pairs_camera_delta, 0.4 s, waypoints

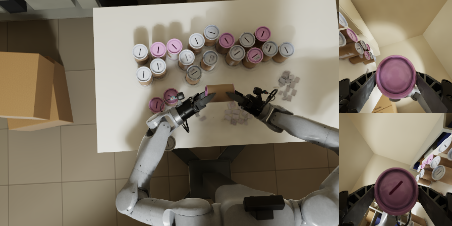R 226 -83 1236, -89 -44 -12, -1 -24 97, 69. L 172 -75 1238, 84 -54 -12, 2 24 -97, 70. Camera 1490, 0 -9 -100

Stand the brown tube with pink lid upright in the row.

R: rotation rx=+0.4 ry=-0.1 rz=+0.0 grip=-10 | L: position x=+0 y=+0 z=+0 grip=+13
